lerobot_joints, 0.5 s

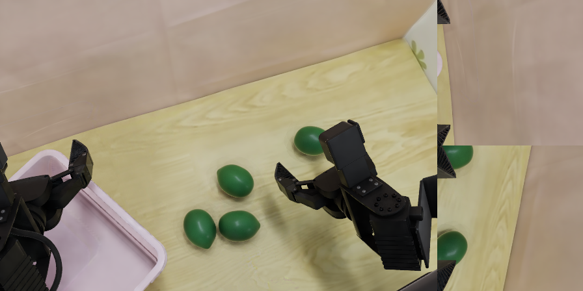R joints 23 -22 5 -152 -51 70 -46, 349 -181 123, 72 2 -70, 12 -99 9, 92. L joints -1 19 7 -141 53 80 27, 480 213 208, 82 -14 -56, -16 -99 2, 108. Camera 164 54 825, 33 -13 -93, -38 -93 0
{"right_j1.pos": 22.8, "right_j2.pos": -22.1, "right_j3.pos": 5.1, "right_j4.pos": -151.6, "right_j5.pos": -50.9, "right_j6.pos": 70.1, "right_j7.pos": -46.2, "right_grip.pos": 86, "left_j1.pos": -1.4, "left_j2.pos": 19.4, "left_j3.pos": 7.3, "left_j4.pos": -141.1, "left_j5.pos": 52.6, "left_j6.pos": 80.4, "left_j7.pos": 27.2, "left_grip.pos": 100}

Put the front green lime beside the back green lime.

{"right_j1.pos": 10.4, "right_j2.pos": -32.2, "right_j3.pos": 32.0, "right_j4.pos": -150.8, "right_j5.pos": -45.4, "right_j6.pos": 71.1, "right_j7.pos": -39.8, "right_grip.pos": 85, "left_j1.pos": -1.4, "left_j2.pos": 19.4, "left_j3.pos": 7.3, "left_j4.pos": -141.1, "left_j5.pos": 52.6, "left_j6.pos": 80.4, "left_j7.pos": 27.2, "left_grip.pos": 100}
